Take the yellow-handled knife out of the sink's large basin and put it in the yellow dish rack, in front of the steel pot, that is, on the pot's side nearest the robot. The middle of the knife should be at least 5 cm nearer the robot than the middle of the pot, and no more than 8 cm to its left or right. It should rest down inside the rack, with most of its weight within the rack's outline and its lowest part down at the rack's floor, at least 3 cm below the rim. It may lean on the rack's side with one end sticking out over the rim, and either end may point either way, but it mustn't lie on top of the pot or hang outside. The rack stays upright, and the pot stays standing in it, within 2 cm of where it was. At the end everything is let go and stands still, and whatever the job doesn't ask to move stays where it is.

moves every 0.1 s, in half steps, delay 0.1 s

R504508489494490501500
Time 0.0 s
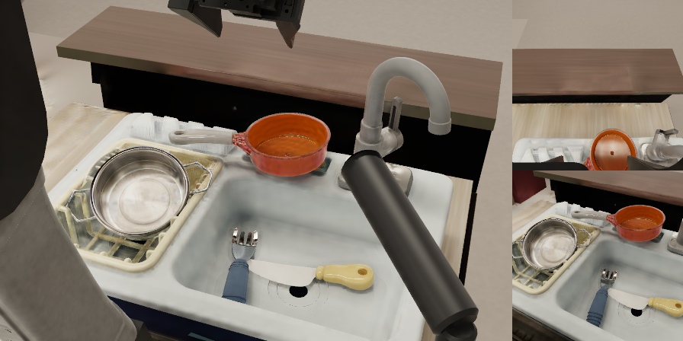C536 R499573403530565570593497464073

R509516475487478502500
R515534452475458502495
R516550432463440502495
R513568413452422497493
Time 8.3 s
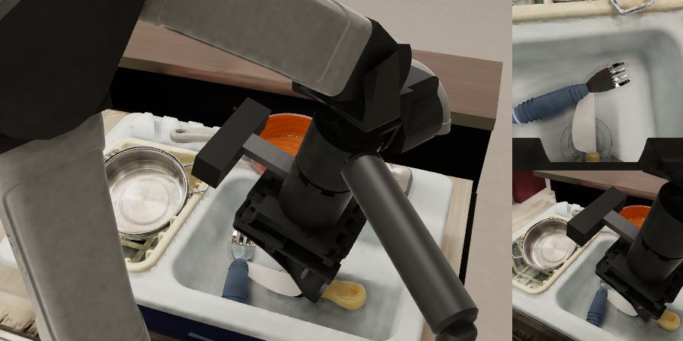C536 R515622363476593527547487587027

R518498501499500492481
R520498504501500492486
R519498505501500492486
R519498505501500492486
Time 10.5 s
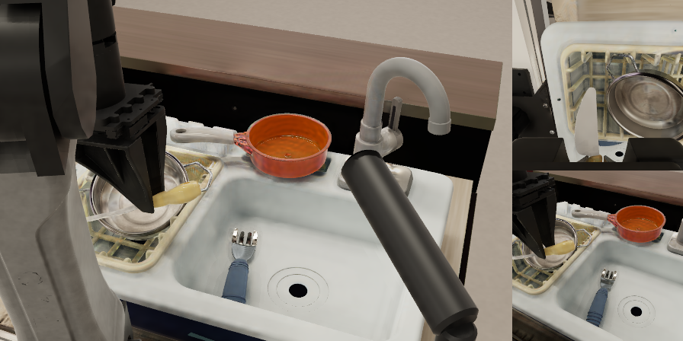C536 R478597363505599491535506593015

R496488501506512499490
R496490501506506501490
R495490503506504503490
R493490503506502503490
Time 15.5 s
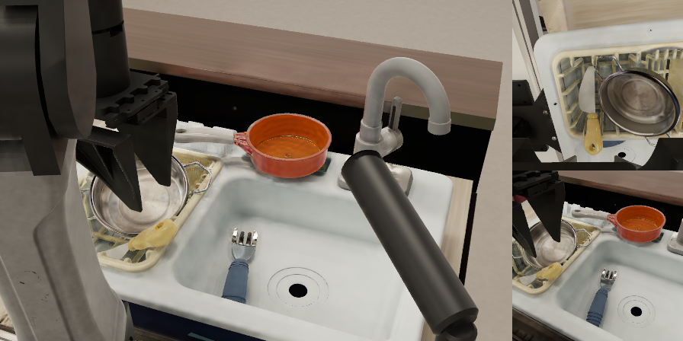C536 R478595364500600495543505590043

R494486501503500505500
R496488501
R498492500
R498496498
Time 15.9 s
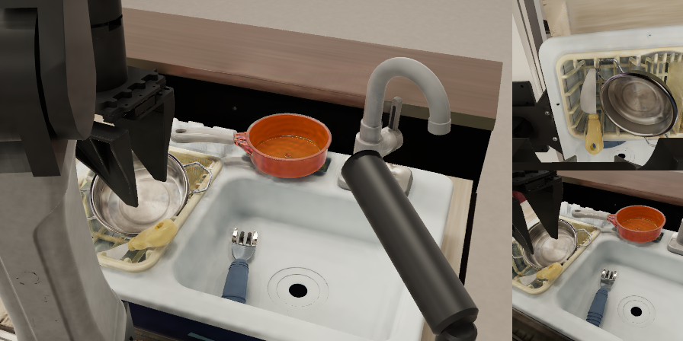C536 R477594365498600496542505591043

hold
hold
hold
hold
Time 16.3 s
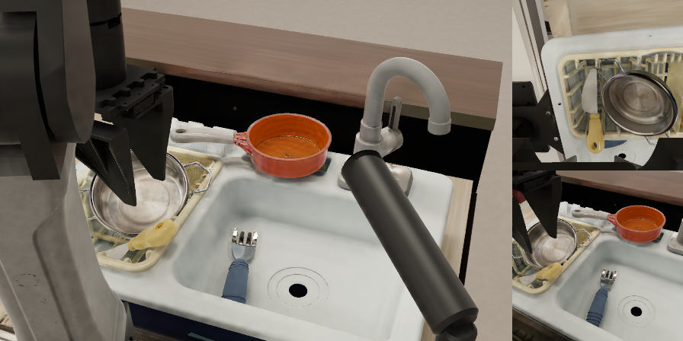C536 R476593364498600496542505591043

hold
hold
hold
hold
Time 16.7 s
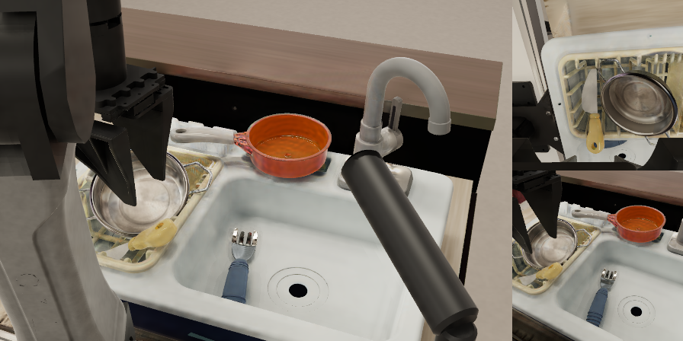C536 R476593364498600496542505591043

hold
hold
hold
hold
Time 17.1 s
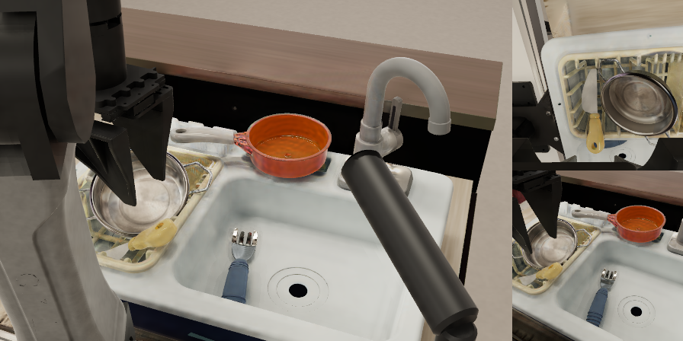C536 R476593364498600496542505590043

hold
hold
hold
hold
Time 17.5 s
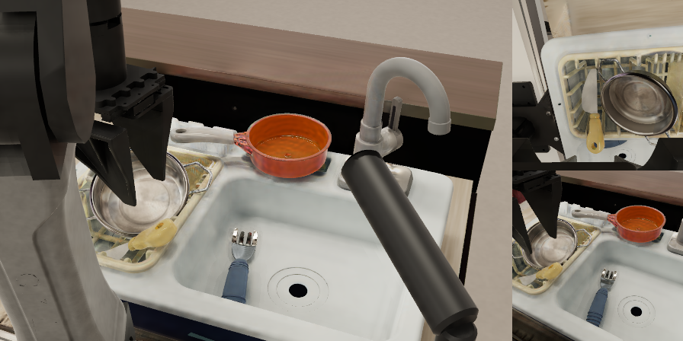C536 R476593364498600496543505590043

done
